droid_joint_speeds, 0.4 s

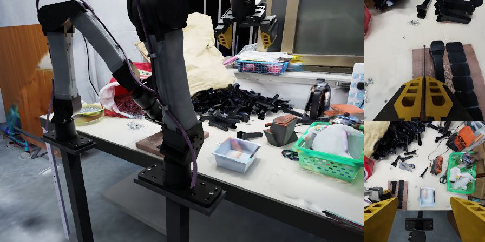R joints -12 76 99 -83 -6 -11, 274 -271 326, 49 0 -87, 1 -100 1, 93. L joints -57 93 39 -5 -30 -40, 255 -10 43, 66 -11 -74, -14 -99 1, 2. Camera -377 -501 337, 78 53 -33, 57 -82 0

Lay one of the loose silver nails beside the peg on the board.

[0.00, 0.00, 0.00, 0.00, 0.00, 0.00, 0.00, 0.01, -0.01, -0.01, 0.02, 0.02, 0.01, 1.00]
